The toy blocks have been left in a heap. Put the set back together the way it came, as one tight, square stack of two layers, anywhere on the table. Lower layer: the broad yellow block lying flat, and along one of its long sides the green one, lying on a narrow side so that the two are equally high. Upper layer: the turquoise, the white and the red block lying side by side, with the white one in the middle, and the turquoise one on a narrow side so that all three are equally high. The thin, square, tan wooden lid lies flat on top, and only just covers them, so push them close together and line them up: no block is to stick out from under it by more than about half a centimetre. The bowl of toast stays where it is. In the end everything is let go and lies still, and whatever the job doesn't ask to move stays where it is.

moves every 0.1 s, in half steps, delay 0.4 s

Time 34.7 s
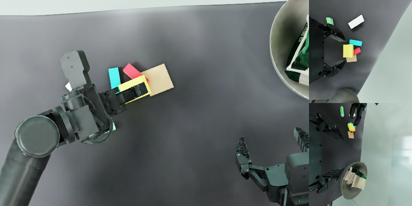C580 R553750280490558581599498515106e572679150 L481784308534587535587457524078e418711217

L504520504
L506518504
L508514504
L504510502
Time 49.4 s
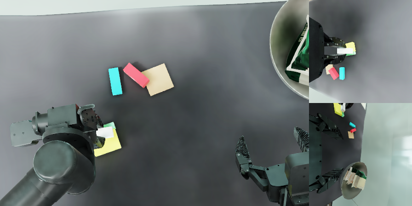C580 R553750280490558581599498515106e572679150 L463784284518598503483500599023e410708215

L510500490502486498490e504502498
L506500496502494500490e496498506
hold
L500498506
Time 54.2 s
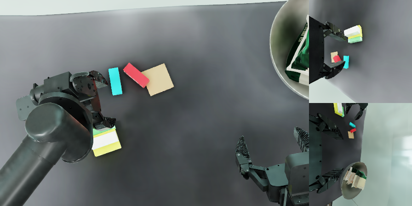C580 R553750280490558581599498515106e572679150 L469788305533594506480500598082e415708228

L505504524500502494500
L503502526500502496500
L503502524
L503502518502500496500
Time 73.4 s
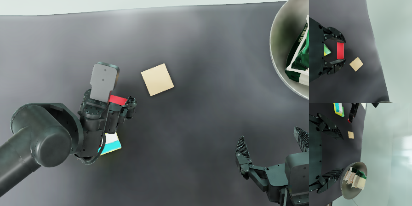C580 R553750280490558581599498515106e572679150 L470784305512587547597499476067e401700229

L493498480498480500490
L497500482498484498490
L487496485498478500490
L491498480498480500490
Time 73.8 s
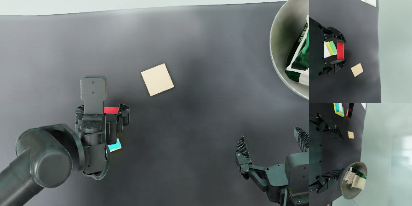C580 R553750280490558581599498515106e572679150 L465783299499588547600500503067e402703220

L496498490500488500490
L494500492500490500490
L492500490498486500490
L493500488498486500490
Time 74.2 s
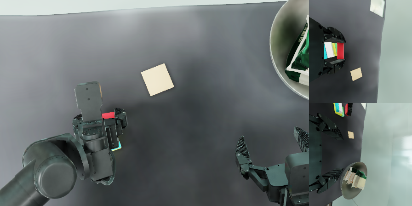C580 R553750280490558581599498515106e572679150 L463783295493589546599499516067e404705215

L495500488500486498490
L493500488500486500490e517508475
L496500492498492500490e515508483
hold
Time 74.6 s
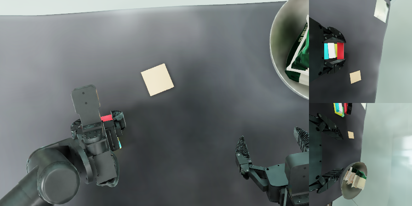C580 R553750280490558581599498515106e572679150 L462783293489589544597500524067e406706212

hold
hold
hold
L502512500
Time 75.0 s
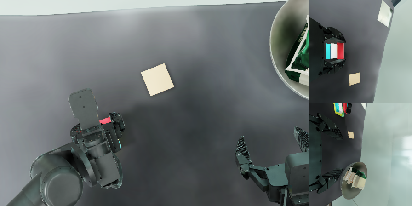C580 R553750280490558581599498515106e572679150 L460783292487589543595500530067e408707209

L502524500500500498490
L500520498
L500514498
L502516498
L500518498
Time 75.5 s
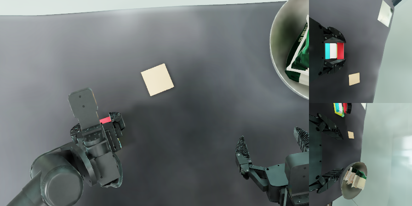C580 R553750280490558581599498515106e572679150 L461785292488589543595499530067e408707209

L500516498
L500512498
L502510494
L502510492
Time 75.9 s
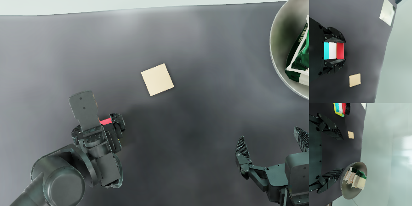C580 R553750280490558581599498515106e572679150 L461788292488589543595499530067e409708209

L504508490
L502504492
L502502496
hold
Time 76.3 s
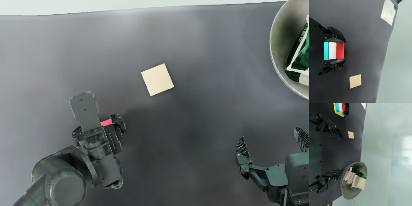C580 R553750280490558581599498515106e572679150 L461790291488589543595499530067e409708208

hold
hold
L500500500500500500514
L500500500500500500512
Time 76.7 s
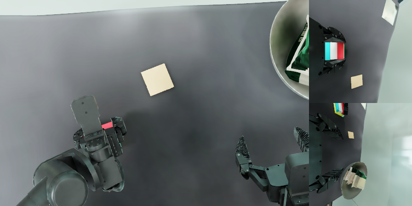C580 R553750280490558581599498515106e572679150 L461790290488590543595499530067e410708208

L500500500500500500509
hold
L500494500
L500488500
L500480500
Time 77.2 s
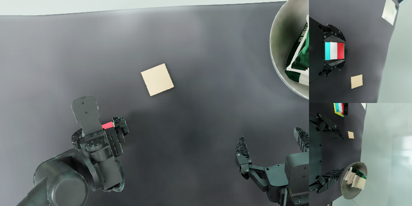C580 R553750280490558581599498515106e572679150 L461790290488590543595499530077e410708208

L496478500
L513482517500516500500
L531490529500532500500
L536494544502536502500
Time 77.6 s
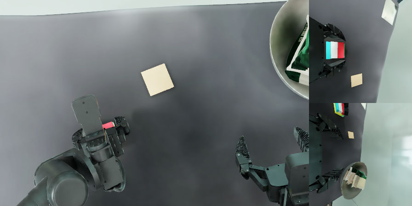C580 R553750280490558581599498515106e572679150 L462788290488590543595498530077e409708209

L536502544500536502500
L538504542500536502500
L540504544502536502500e514496555
L540506544502538500500
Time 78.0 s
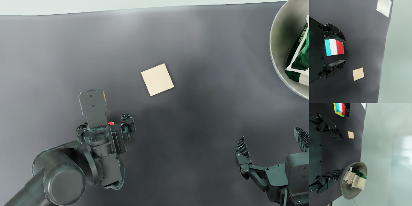C580 R553750280490558581599498515106e572679150 L468786294496590544599498512077e408707214

L538508544500536500500
L536508546502536502500
L540506544502536502500
L536508540502536502500
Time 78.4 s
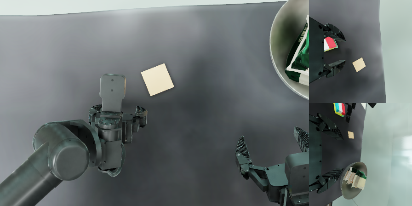C580 R553750280490558581599498515106e572679150 L478788301509590543599498484077e410706226

L534506540502536502500
L529506533500536504500
L525504533502536502500
L519504529502536502500
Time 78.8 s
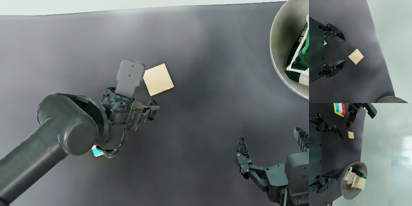C580 R553750280490558581599498515106e572679150 L487790309520589540591498458077e413703239

L515506525502536502500
L517504523502538502500
L513504521502536504500
L505500516502520502500
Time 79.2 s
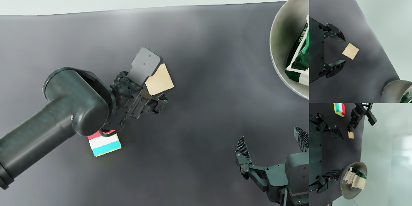C580 R553750280490558581599498515106e572679150 L493792314530590533576498435077e417698250

L503500514502518502500
L506502510500522502500
L507500516502522502500e513490517
L507500516502522500500e513492515
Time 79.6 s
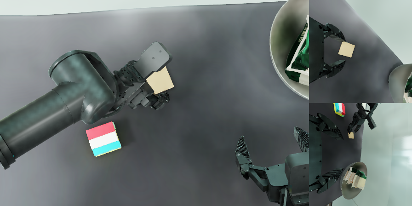C580 R553750280490558581599498515106e572679150 L497792318536590526559499419077e419693257

L507502512500522500500
L505502514500524502500
L501500512502514502500
L496500508
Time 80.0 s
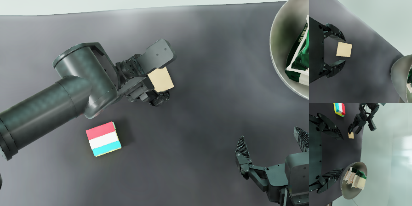C580 R553750280490558581599498515106e572679150 L499793319540590519545499410077e421691261

L496500504
L496498504
L496498504
L496500504
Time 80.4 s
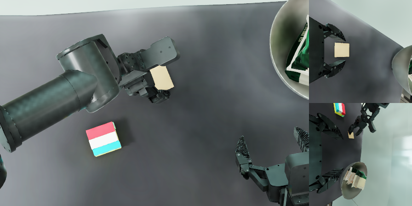C580 R553750280490558581599498515106e572679150 L500793320542590515535499406077e424689263

L496500504
L496500504
L498500504
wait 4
L500506500
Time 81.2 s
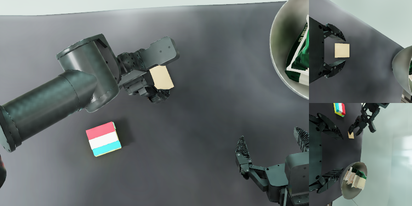C580 R553750280490558581599498515106e572679150 L499793321541590515535500406077e424689263

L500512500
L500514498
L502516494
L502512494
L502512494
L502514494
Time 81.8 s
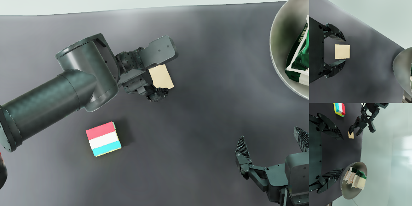C580 R553750280490558581599498515106e572679150 L499794322541590516535500406077e424689263

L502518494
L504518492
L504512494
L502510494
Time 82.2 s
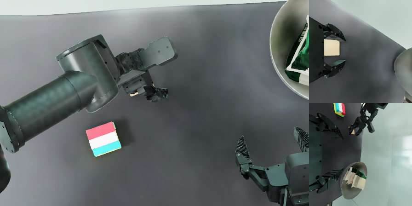C580 R553750280490558581599498515106e572679150 L499797322541590516535501406077e426690263

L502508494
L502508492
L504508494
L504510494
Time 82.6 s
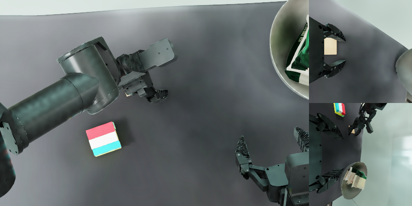C580 R553750280490558581599498515106e572679150 L499799322541590516535501406077e427691262

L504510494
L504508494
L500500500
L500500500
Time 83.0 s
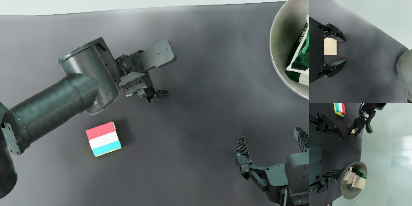C580 R553750280490558581599498515106e572679150 L499800322541590516535501406077e428691262

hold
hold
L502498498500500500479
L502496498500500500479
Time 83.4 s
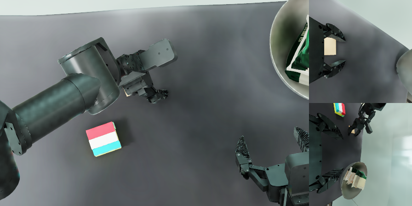C580 R553750280490558581599498515106e572679150 L499800322541590515535500406078e429691262

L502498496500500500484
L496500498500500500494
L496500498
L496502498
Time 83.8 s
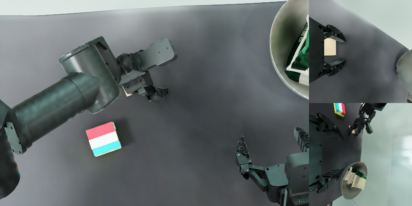C580 R553750280490558581599498515106e572679150 L499799322541590516535500406063e429691263

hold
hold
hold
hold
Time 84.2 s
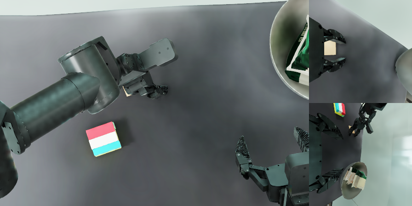C580 R553750280490558581599498515106e572679150 L499799322542590516534500406058e428691263

hold
L498502498500498500523
L498502498500498500523
L500500498500500500517
L504498500500500500506
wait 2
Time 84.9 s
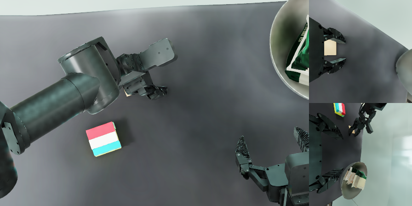C580 R553750280490558581599498515106e572679150 L498800322541590516535501406075e428691262

L502498502
hold
hold
L502498502
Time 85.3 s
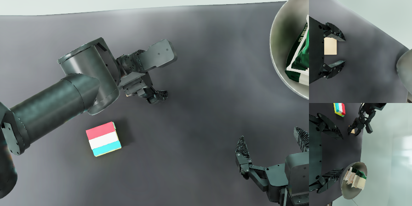C580 R553750280490558581599498515106e572679150 L499800322541590516535500406081e428691262

L500492502
L500486502
L500480502
L496478502
L482478501498500508500
L466478500493500518500
L460484502493500518500
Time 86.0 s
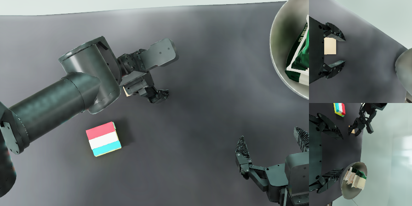C580 R553750280490558581599498515106e572679150 L499797322541590516535500406081e427690263

L464492500495500516500
L468498495495500514500
L486498497498500506500
L490500498498500504500
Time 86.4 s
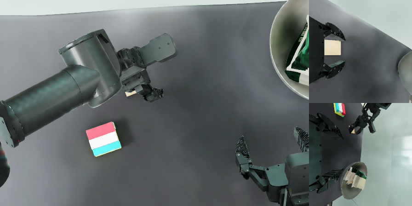C580 R553750280490558581599498515106e572679150 L493793322532594513536500407081e425687265

L484504495496500506500
L484504497496500508500
L484504499498500508500
L486504499498500506500
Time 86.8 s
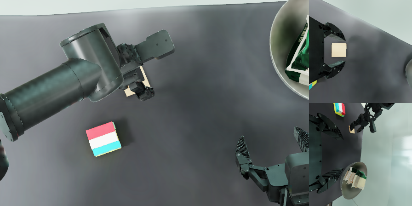C580 R553750280490558581599498515106e572679150 L489793321526596511536501407081e426685267

L482504499498500506500
L484502499
L492502500
L496502500
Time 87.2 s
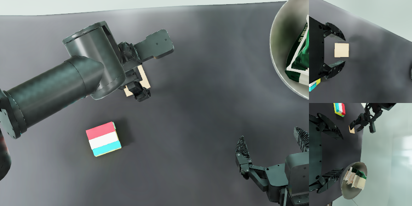C580 R553750280490558581599498515106e572679150 L486794321521597508537500407081e427685268

L496502500
L496502500
L496502500
L498506500
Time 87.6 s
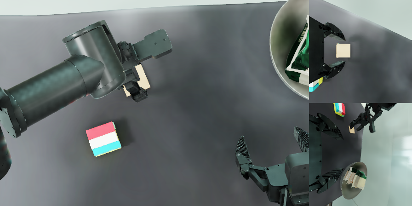C580 R553750280490558581599498515106e572679150 L484794321520598508536500407081e427684268

L498512502
L500516500498502502500
L504518496
L504510498
L500510498
L502516496
L502518494
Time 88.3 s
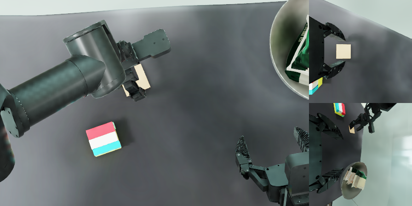C580 R553750280490558581599498515106e572679150 L484796322519598507536500407081e429685268

L502518494
L502514496
L502512494
L502510494
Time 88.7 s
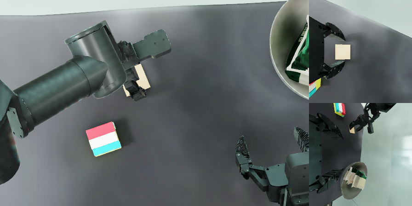C580 R553750280490558581599498515106e572679150 L484799322519598507536500407081e431685268

L502508494
L504508496
L504508496
L502510496
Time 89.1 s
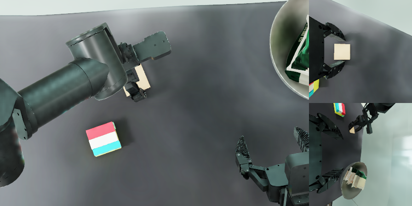C580 R553750280490558581599498515106e572679150 L484801322519598507536500407081e432686267

L502510496
L500500500
L500500500
hold
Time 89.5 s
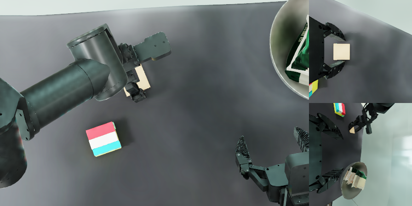C580 R553750280490558581599498515106e572679150 L484802322519598508536500407081e433687267

hold
L500498498502500500475
L500494498502500500475
L500496498500500500481
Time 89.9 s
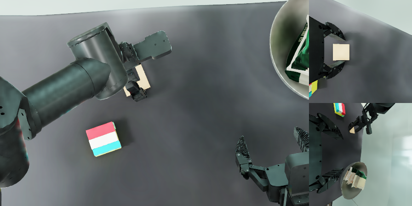C580 R553750280490558581599498515106e572679150 L484802323519598507536500407082e434686267

L496504498500500500492
L496504498498500500492
L496504498498500500492
L496504498
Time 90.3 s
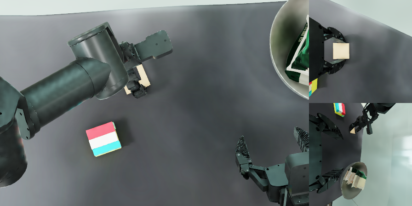C580 R553750280490558581599498515106e572679150 L485800323520598508535501407066e433686267

L496504496
L496504496
L496504496
L496504496
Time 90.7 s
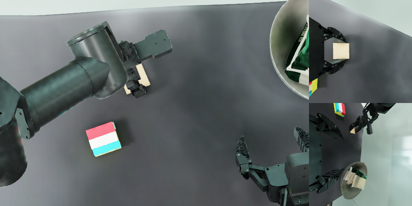C580 R553750280490558581599498515106e572679150 L485800323520598507535500406066e433686268

L496490496
L496478496
L491462484
L487450469502502500490
L482454453
L484458447
L488472459500502498490
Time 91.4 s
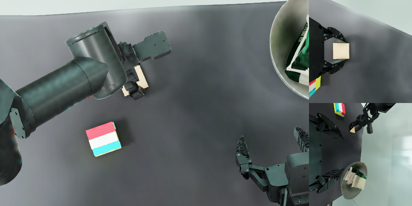C580 R553750280490558581599498515106e572679150 L483797321519598507536500407066e428685267

L486478455
L480474445500504498490
L484482459
L486482459
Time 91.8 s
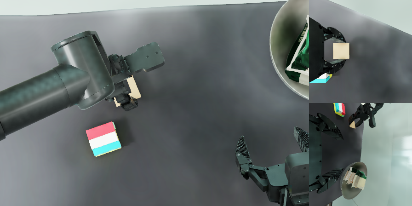C580 R553750280490558581599498515106e572679150 L478789311518598507534501406066e415683265

L480478445
L482488457498502500490
L488490461
L486488459502502498490e469506471
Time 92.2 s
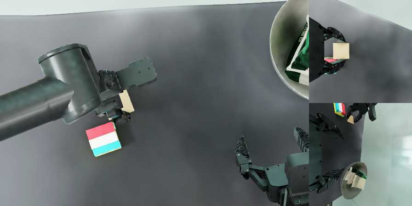C580 R553750280490558581599498515106e572679150 L475785303519598508533501405066e407682261

L482492455e469506469
L491496472
L495498482498502500490
L493500482
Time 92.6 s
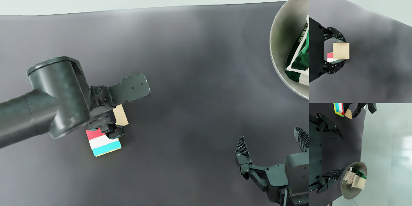C580 R553750280490558581599498515106e572679150 L470783294519598507532501405066e401682257

L491502480
L491502480
L495502482
L495502484
